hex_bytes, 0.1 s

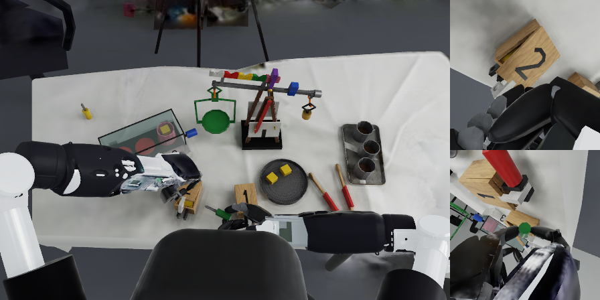R 1 843 289, -59 57 57, -35 46 -82, 14, tips 20 5 147, 12 46 144, 0 30 93, -13 21 91, -33 33 93. L -86 813 338, 23 97 -13, 76 -9 64, 0, tips 17 25 143, 28 51 134, 28 31 78, 40 30 74, 52 32 72. Camera 895, 0 88 48, 100 0 0

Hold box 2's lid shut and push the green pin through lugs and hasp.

80386286C7A27DE7A4FFF800800800800800800800800800800800800800800800800800800800800800FFF800800800800800800800800800800800800800800800
